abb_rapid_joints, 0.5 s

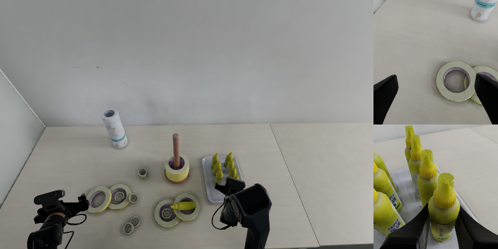R joints 23 106 -14 43 -62 0, 324 -319 64, 84 -35 -42, -39 -92 0, 30. L joints 17 37 -27 2 37 -1, 204 365 198, 71 26 -66, 31 -95 -4, 99. Camera -92 -54 963, 66 -4 -75, -4 -100 2
T_ROB_R: MoveAbsJ [22.7,106.5,-13.7,43.4,-62.0,0.3], vmax, fine, tool0;
T_ROB_R: g_MoveTo 29.9;
T_ROB_L: MoveAbsJ [17.1,37.3,-27.2,1.7,36.7,-1.4], vmax, fine, tool0;
T_ROB_L: g_MoveTo 99.2;

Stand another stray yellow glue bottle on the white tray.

T_ROB_R: MoveAbsJ [22.8,107.0,-13.7,43.2,-62.5,0.8], vmax, fine, tool0;
T_ROB_R: g_MoveTo 55.2;
T_ROB_L: g_MoveTo 99.4;
